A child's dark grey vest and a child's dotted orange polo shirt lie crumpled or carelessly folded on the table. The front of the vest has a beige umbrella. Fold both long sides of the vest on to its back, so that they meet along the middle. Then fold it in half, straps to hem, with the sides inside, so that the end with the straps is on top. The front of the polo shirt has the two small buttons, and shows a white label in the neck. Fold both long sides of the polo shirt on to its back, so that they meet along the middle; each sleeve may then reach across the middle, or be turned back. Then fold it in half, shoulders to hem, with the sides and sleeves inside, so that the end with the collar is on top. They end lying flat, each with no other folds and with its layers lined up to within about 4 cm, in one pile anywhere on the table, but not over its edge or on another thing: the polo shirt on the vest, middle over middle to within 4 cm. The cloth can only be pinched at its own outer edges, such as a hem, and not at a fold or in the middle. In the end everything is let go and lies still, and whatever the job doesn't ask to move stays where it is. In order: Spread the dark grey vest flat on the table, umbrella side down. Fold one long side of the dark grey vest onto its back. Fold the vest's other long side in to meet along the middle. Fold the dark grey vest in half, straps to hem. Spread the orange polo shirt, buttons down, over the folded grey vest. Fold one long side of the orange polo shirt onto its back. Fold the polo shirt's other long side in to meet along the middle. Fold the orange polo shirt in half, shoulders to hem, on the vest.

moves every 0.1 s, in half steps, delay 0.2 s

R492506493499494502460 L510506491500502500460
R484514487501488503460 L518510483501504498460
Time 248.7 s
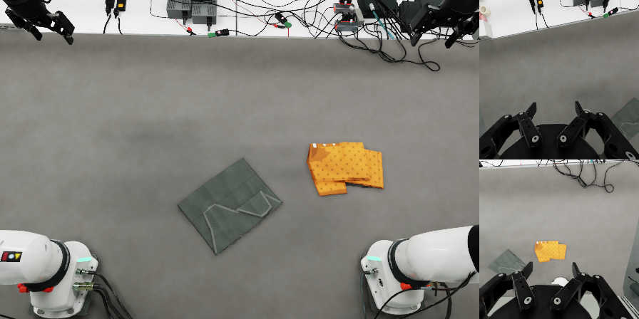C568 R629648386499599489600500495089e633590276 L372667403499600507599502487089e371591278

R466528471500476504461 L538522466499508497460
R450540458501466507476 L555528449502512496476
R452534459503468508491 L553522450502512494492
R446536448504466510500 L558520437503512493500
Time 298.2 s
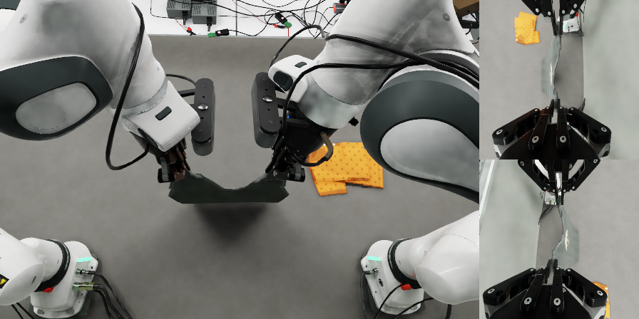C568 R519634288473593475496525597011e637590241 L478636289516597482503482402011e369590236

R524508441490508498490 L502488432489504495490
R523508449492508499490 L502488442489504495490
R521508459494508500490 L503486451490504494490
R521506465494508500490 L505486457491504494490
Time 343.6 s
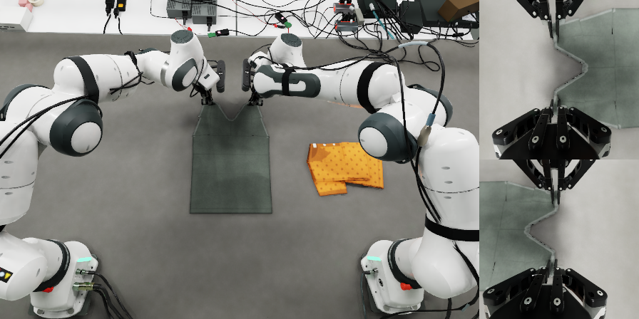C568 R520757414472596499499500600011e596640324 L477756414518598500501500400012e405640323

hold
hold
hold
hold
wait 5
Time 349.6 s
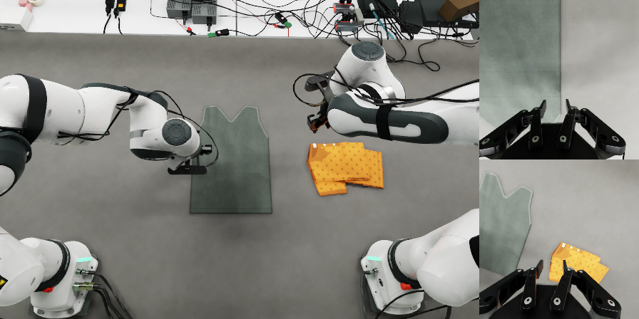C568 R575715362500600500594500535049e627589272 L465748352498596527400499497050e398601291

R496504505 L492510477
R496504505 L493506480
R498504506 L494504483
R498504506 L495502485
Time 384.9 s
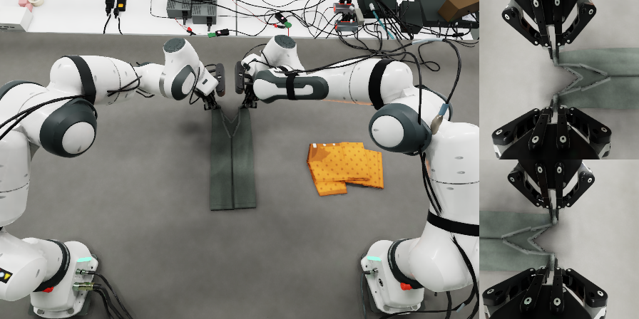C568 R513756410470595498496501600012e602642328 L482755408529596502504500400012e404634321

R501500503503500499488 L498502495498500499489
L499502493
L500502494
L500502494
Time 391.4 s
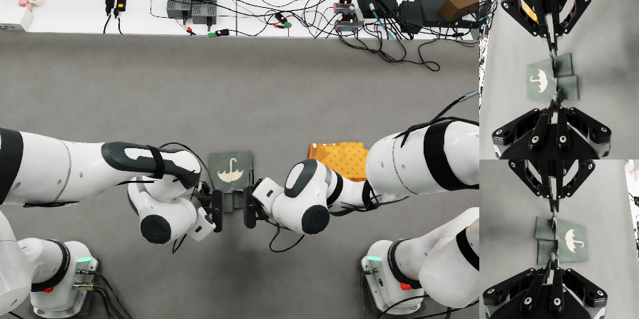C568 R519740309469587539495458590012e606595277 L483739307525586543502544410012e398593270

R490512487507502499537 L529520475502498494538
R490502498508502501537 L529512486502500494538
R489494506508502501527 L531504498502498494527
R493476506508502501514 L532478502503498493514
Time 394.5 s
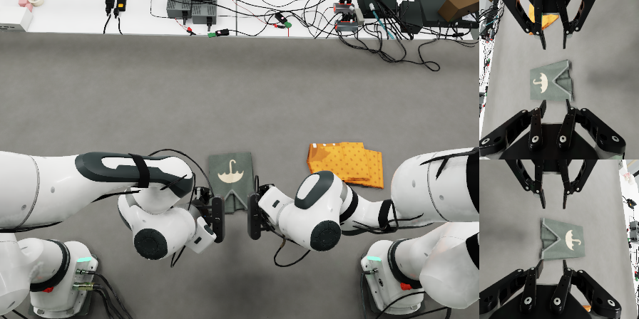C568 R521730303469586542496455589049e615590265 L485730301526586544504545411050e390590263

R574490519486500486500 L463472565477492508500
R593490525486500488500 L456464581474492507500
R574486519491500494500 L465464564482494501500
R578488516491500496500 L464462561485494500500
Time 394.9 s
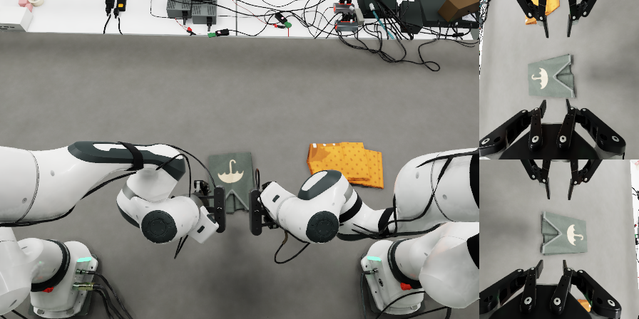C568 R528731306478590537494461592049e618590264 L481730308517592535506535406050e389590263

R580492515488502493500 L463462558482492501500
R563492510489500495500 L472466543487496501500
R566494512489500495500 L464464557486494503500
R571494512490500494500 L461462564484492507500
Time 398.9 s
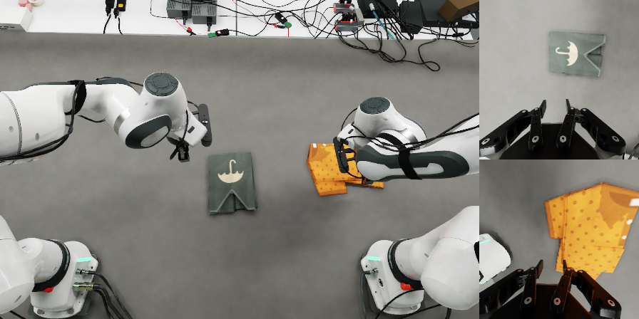C568 R616739328529593479500522598049e635589269 L462720341500600500518500402050e388591271

R525500529504496491500
R525500529504496491500
R522500526503498493500
R514502519502498494500
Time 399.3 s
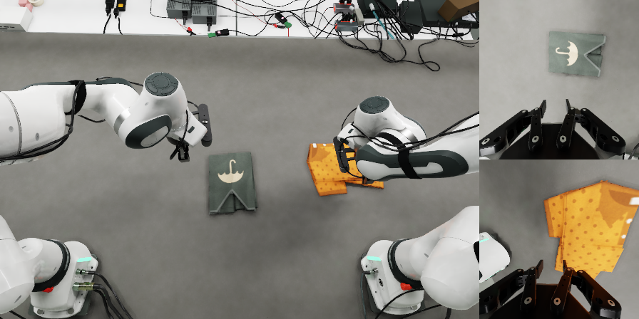C568 R617739329530593480499522598049e634589270 L462720341500600500518500402050e388591271

R507502509
hold
hold
R495498496
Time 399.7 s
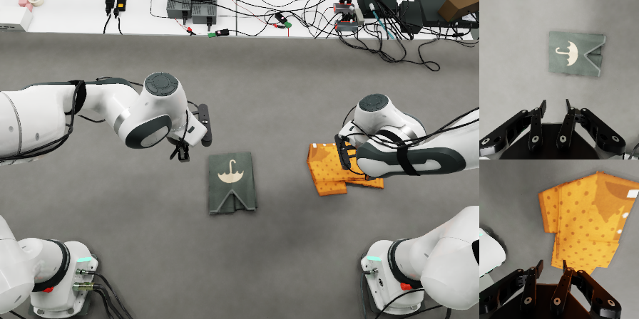C568 R620739332533592481499521598049e633589272 L462720341500600500518500402050e388591271

R494498498
R494498498
R494498498
R494498498
R497498497
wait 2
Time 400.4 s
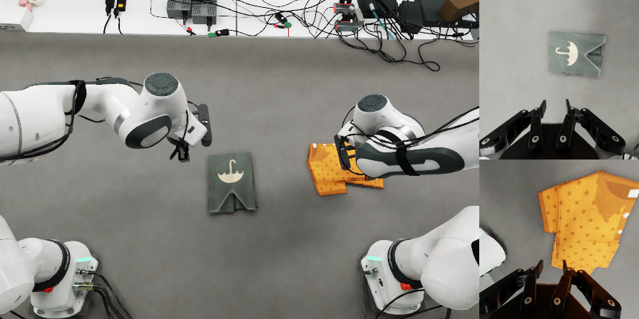C568 R619739332533592481499521598049e633589272 L462720341500600500518500402050e388591271

hold
R497516501504502506500
R495530502507504509500
R494540504510506513500
R498546499510506513500
R503544499506506511500
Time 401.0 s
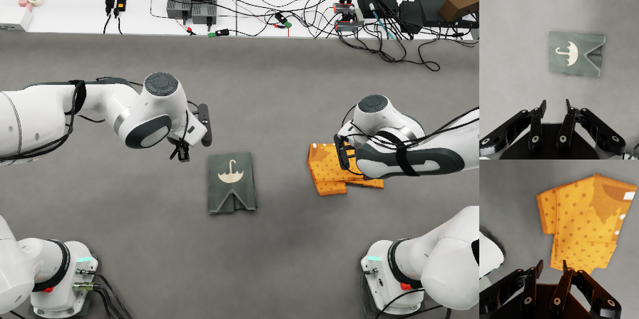C568 R618741332530594483499518598049e633589272 L462720341500600500518500402050e388591271

R506540500505504509500
R508538501504504506500
R507536503
R508536501
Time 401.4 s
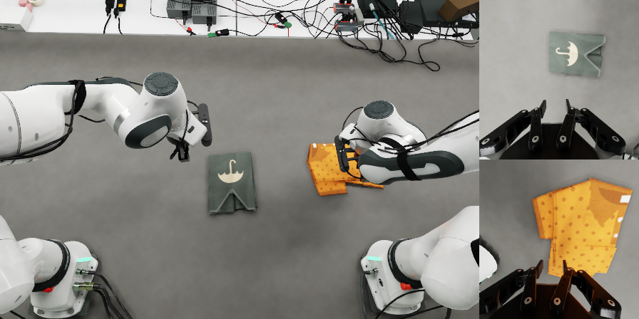C568 R617745332525596486500514599049e632589273 L462720341500600500518500402050e388591271

R508536501
R508530501
R507524499
R507520499
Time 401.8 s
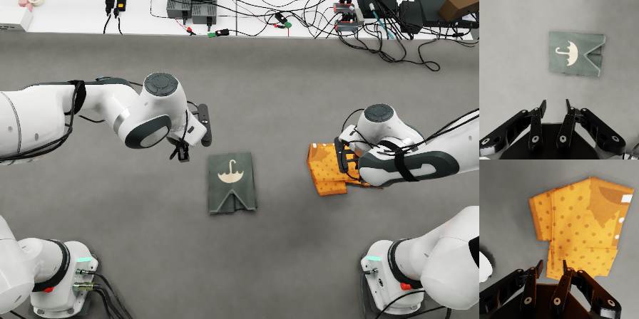C568 R617748333525596487500513599049e631590275 L462720341500600500518500402050e387591271

R504516500
R504514500499502502460
R504514500499502502460
R504514500499502502460
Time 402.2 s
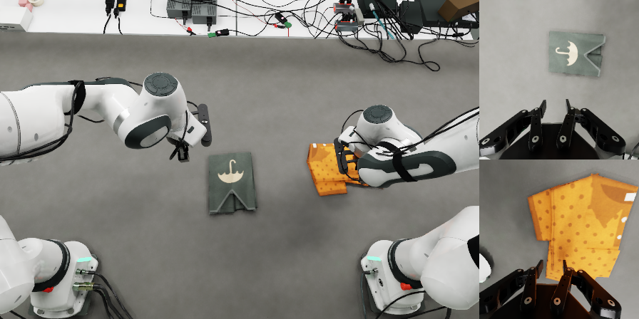C568 R618748333525596487500513599048e629590276 L462720341500600500518500402050e387591271

R503512499499502502467
R501508498497502501483
R497502497497500501489
R496498498497498501489
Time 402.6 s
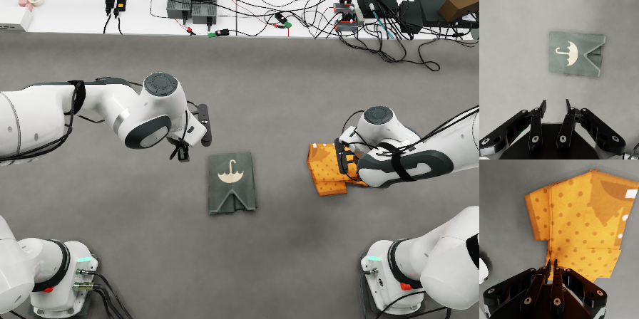C568 R619750333525596487501513599010e628591277 L462720341500600500518500402050e387591271

R496496500499498502489
R495496502
R495496502
R497496503
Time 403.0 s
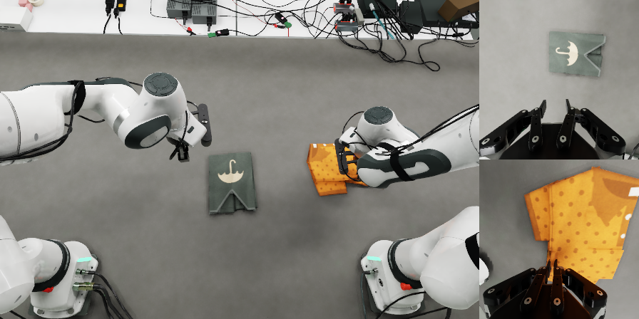C568 R619751332525596486501514599010e628591278 L462720341500600500518500402050e387591271

R497496503
R497496503
R497496501
R499496502
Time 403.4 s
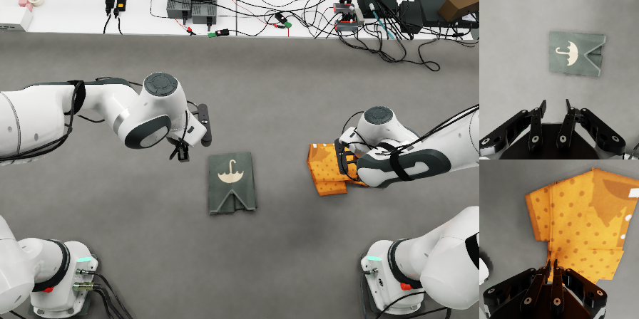C568 R618751332524596486501514599010e628591278 L462720341500600500518500402050e387591271

hold
hold
hold
hold
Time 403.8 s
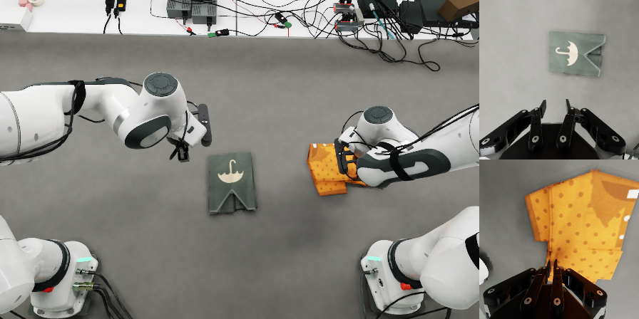C568 R618750333524596486501514599010e628591278 L462720341500600500518500402050e387591271

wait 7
R492498503500502500490
R485498509498506499490
R462498530498516499490
R444498548498522499490
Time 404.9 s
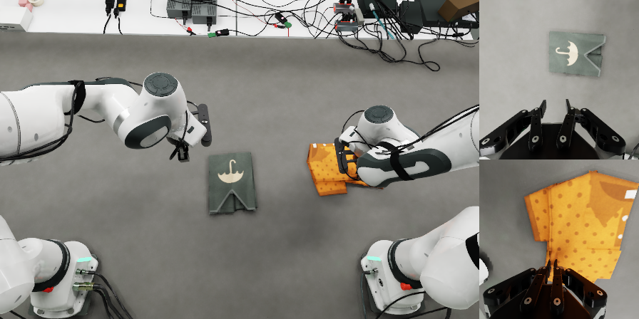C568 R618750333523596486502514599010e628591278 L462720341500600500518500402050e387591271

R432500567499528497490
R430510577500530494490
R441520571499526491490
R442528574498528488490
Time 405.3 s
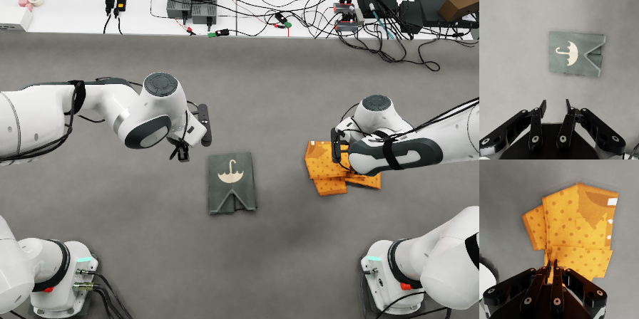C568 R608746339517597483515515598010e625591279 L462720341500600500518500402050e387591271

R441532575498532488490
R445530572498532488490
R439530575500534489490
R437530576500536489490
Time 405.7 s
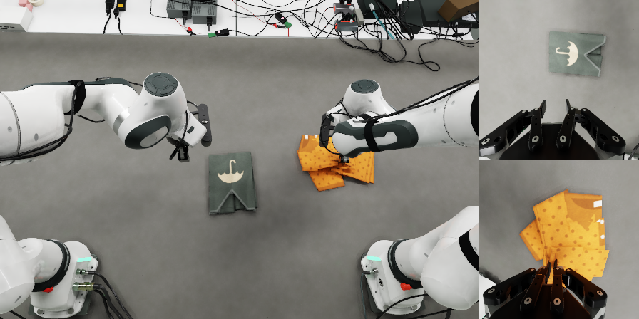C568 R599746348515597480529516595010e618594285 L462720341500600500518500402050e387591271

R444530568500534489490
R438530561498540488490
R432532556497546490490
R422532548497552490490
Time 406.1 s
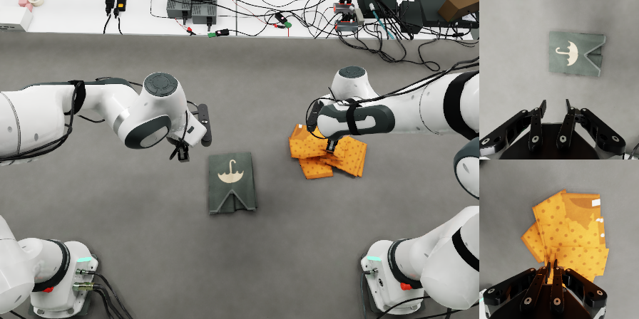C568 R590745357512597477544516588010e611598290 L462720341500600500518500402050e387591271

R419534545499556491490
R419536540500558489490
R420536537500558489490
R418536531497556490490
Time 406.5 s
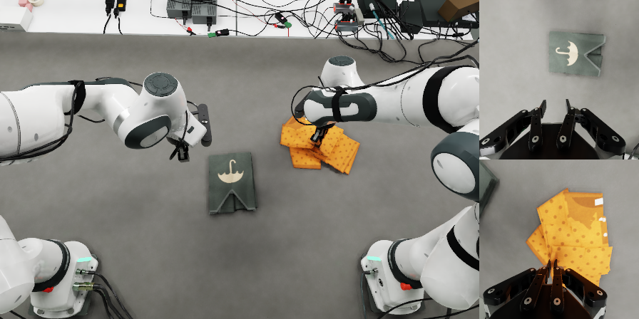C568 R578745362505596474565517574010e606602294 L462720341500600500518500402050e387591271

R415536528497556490490
R411536518497552490490
R408538508498548488490
R430540502500534489490
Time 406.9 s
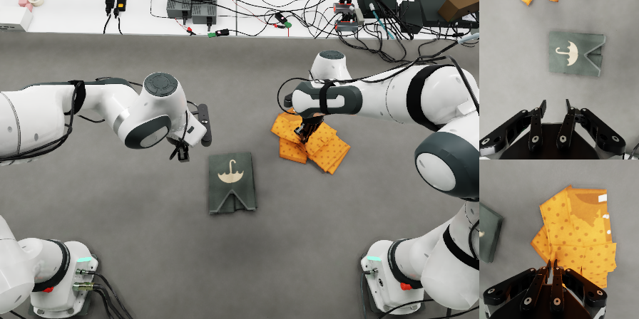C568 R565745365497596472583518553010e601605296 L462720341500600500518500402050e387591271

R431540495500532489490
R431540494499532491490e462532515
R441538497499530491490e466530514
R444538501501526492490
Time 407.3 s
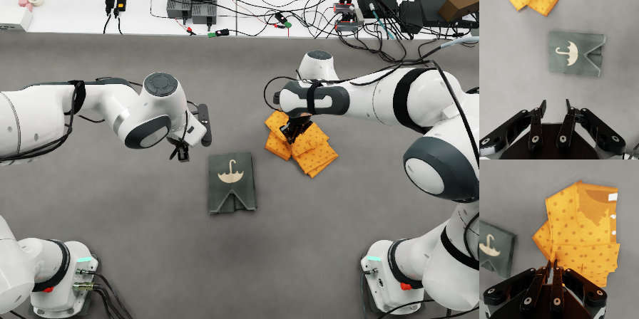C568 R553745363494596472590517539010e598607296 L462720341500600500518500402050e387591271

R450540506501524492490
R457542506501522492490
R462544508503520493490
R467546506503518493490
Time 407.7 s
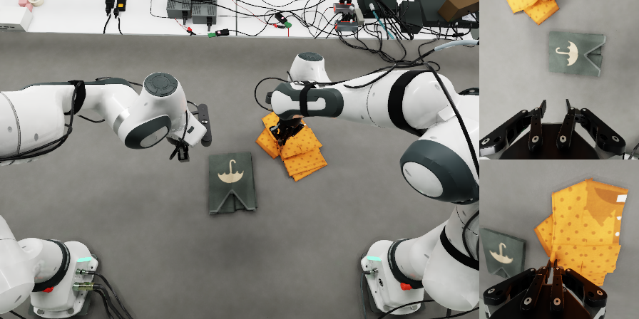C568 R545744361491595471594518530010e596608296 L462720341500600500518500402050e387591271

R475546509504516491490
R478544511504514491490
R478544511504514491490
R477544510503514493490
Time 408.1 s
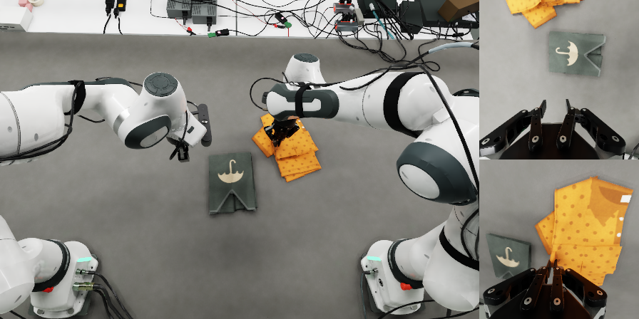C568 R541744360490595471595517524010e595608296 L462720341500600500518500402050e387591271

R477544510503514493490
R483546510505510493490
R489546511505508493490
R493546512505508493490
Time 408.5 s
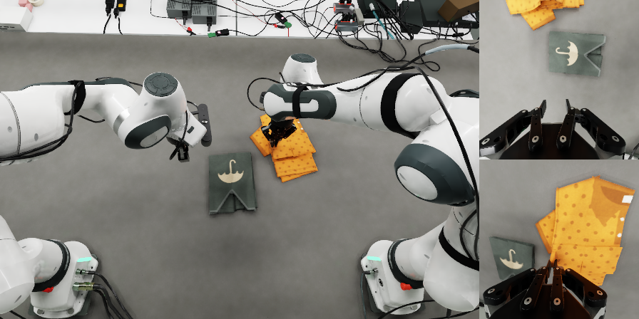C568 R538744360489595471596517521010e594609296 L462720341500600500518500402050e387591271

R495544511503508493490
R497544512504508491490
R497544512504506491490
R497542512503504493490
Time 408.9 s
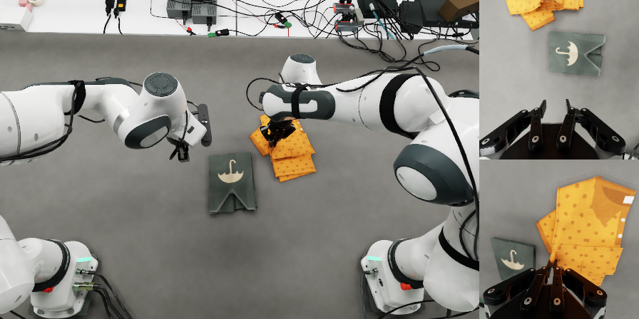C568 R538745360489595472596517520010e593609296 L462720341500600500518500402050e387591271

R499532508502502494490
R501518507
R504504506
R505492504
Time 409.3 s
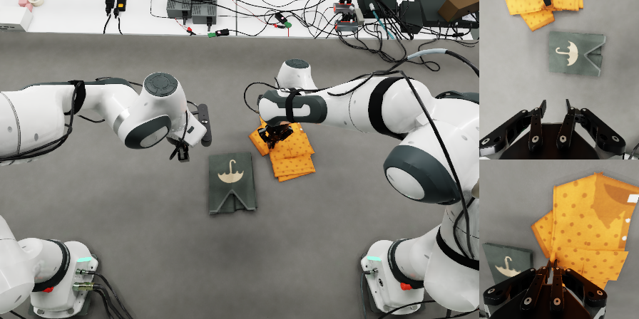C568 R537751361491596473597514518010e591612297 L462720341500600500518500402050e387591271

R506488502
R503490497
R503492493
R504492491
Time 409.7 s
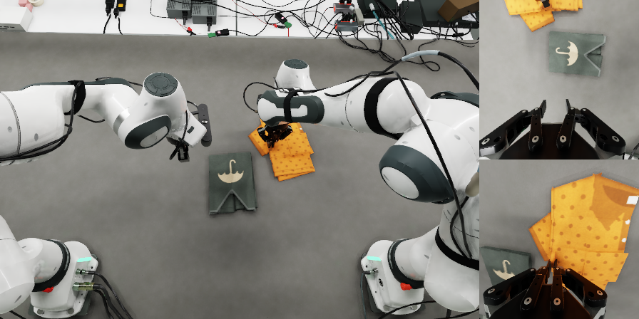C568 R537751362491596474597514518010e590613298 L462720341500600500518500402050e387591271

R504492491
R504492491
R506494491
R506496491
R507498492
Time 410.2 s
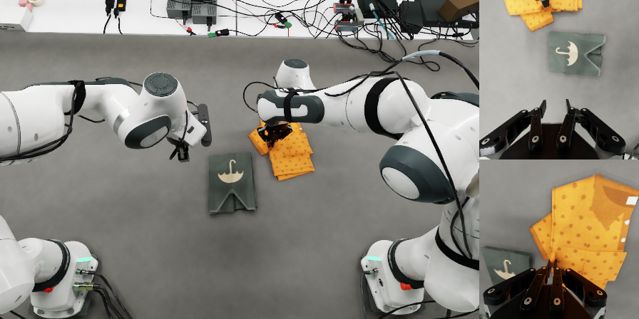C568 R537750362491596474597514518010e590613298 L462720341500600500518500402050e387591271

R507500494
R504500495
hold
hold
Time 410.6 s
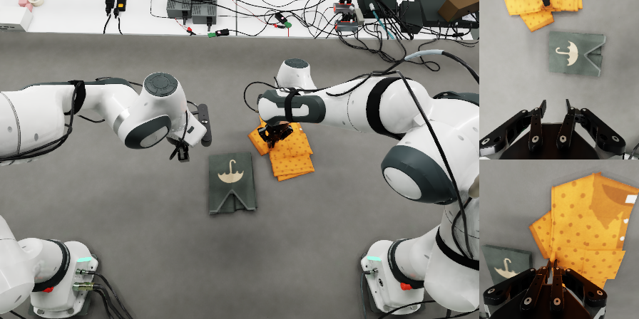C568 R537750361491596473597514518010e591612297 L462720341500600500518500402050e387591271

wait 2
R501486503
R506472502501500503490
R513444505499500508490
R522420505497500512490
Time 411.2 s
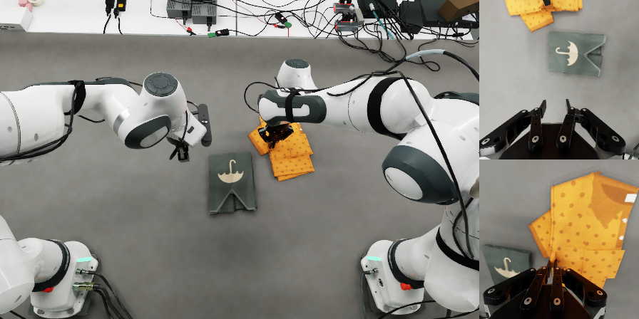C568 R537749361491596473597514518010e592611297 L462720341500600500518500402050e387591271

R524416503497498512490
R535412505498498516490
R541414506496498520490
R545422507496500520490
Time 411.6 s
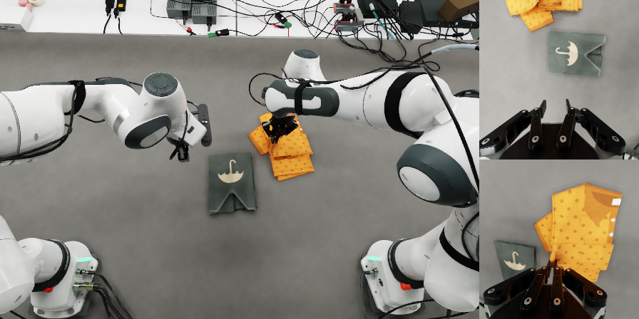C568 R540738362486595472597519518010e597606294 L462720341500600500518500402050e387591271

R555426509495500524490
R562430512497500524490
R563436515497500524490
R569444515497500524490
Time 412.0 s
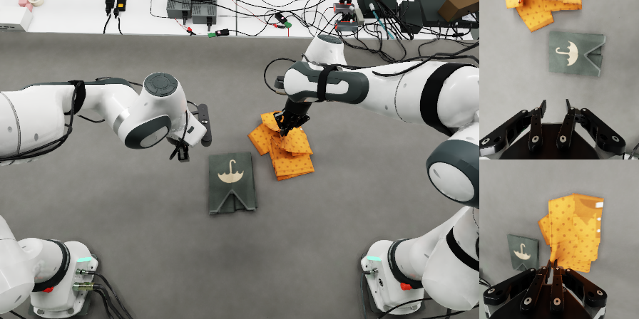C568 R548727364478593470594528518010e606601292 L462720341500600500518500402050e387591271

R573450517497500524490
R572458519497500524490
R577468523497502524490
R581478524497502524490
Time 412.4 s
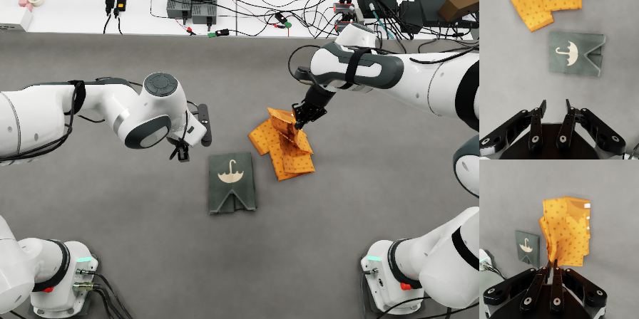C568 R560719366468589468591539517010e614597290 L462720341500600500518500402050e387591271

R578484525497502523490
R580496526497500523490
R581506529497500523490
R579514530498500521490
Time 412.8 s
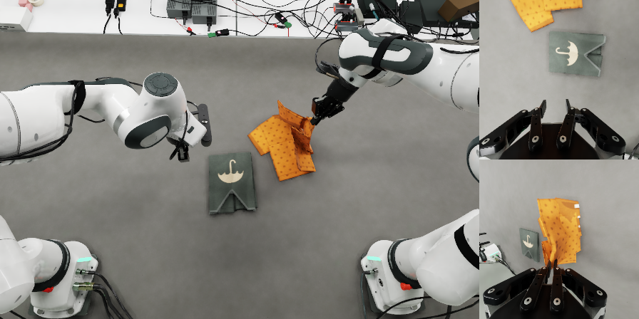C568 R573716369458584466586549516010e619596291 L462720341500600500518500402050e387591271

R580530532498502521490
R578546536498502521490
R576556537497500518490
R571568538498500516490
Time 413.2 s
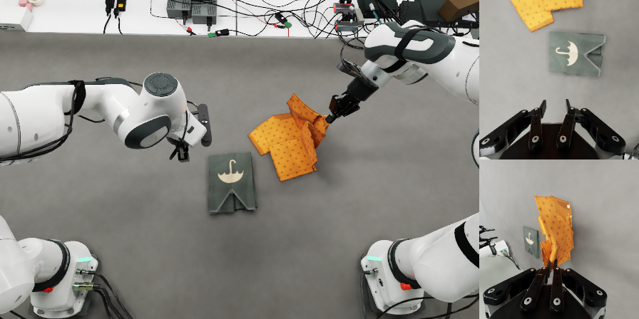C568 R585717370449579466580558515010e623597294 L462720341500600500518500402050e387591271

R567576542497500514490
R559576546497498512490
R551584545498498510490e502562590
R547592545500498506490e503566588
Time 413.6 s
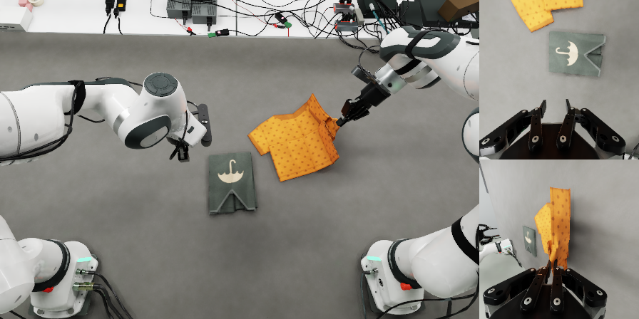C568 R596725372443574465575565513010e624601301 L462720341500600500518500402050e387591271

R535590540
R524586536
R516580535
R508562533
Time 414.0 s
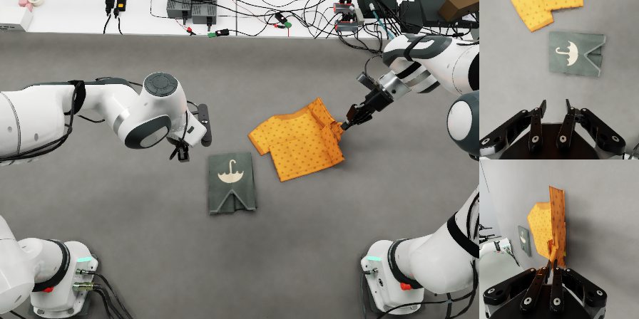C568 R603736373441572464574566513010e624607309 L462720341500600500518500402050e387591271

R504544534502500501539
R504530534502500501539
R505516536504502502539
R507508535504502502528
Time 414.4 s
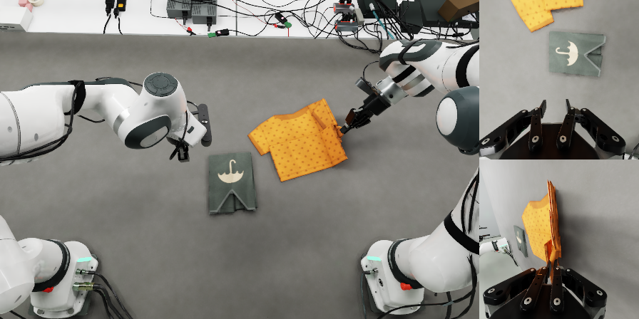C568 R604741374441572463573567513020e624610313 L462720341500600500518500402050e387591271

R510498534502502501516
R511492531
R510488528 L502500501
R512486524
